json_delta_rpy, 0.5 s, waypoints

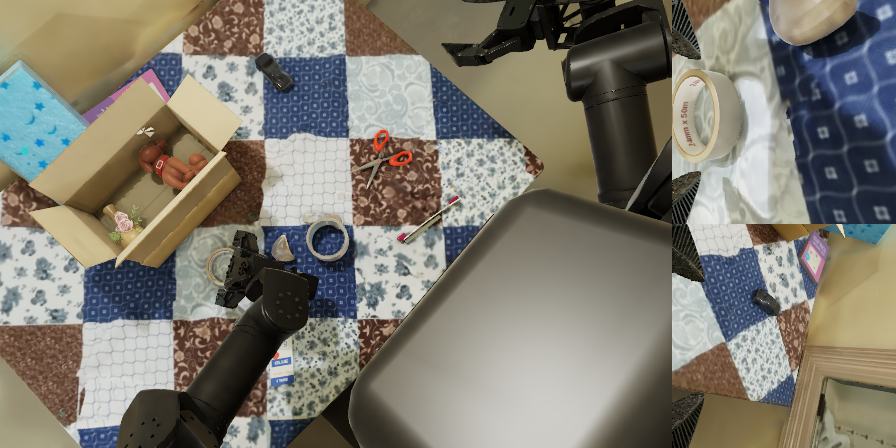R 378 -453 264, 76 28 -58, 35 -94 1, 95. L 400 143 9, 45 26 -85, -50 87 0, 95. Camera 169 33 1015, 12 -12 -98, -71 -70 0

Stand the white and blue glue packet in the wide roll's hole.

{"left": {"position": {"x": -24.3, "y": -3.8, "z": 47.3}, "rotation": {"roll": 0.4, "pitch": 0.2, "yaw": -1.2}}}
